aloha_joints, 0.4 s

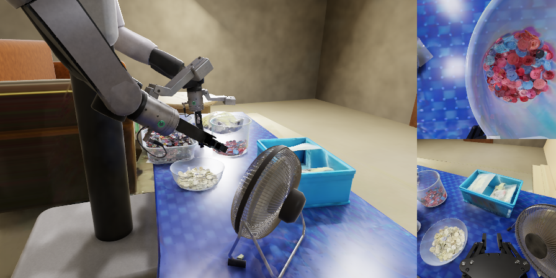R joints -46 59 -19 -92 44 -26 -4, 259 -341 173, 79 24 -56, 28 -96 -2, 22. L joints -13 4 35 -55 -47 51 32, 344 105 17, 10 0 -99, -12 -99 -1, 20. Camera 60 -903 396, 28 90 -33, 95 -30 0
[-0.219, 0.072, 0.618, -0.968, -0.826, 0.896, 0.553, 0.29, -0.799, 1.023, -0.335, -1.608, 0.774, -0.450, -0.073, 0.31]

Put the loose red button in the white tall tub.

[-0.244, 0.070, 0.674, -0.946, -0.891, 0.867, 0.588, 0.28, -0.799, 1.023, -0.335, -1.608, 0.774, -0.450, -0.073, 0.30]
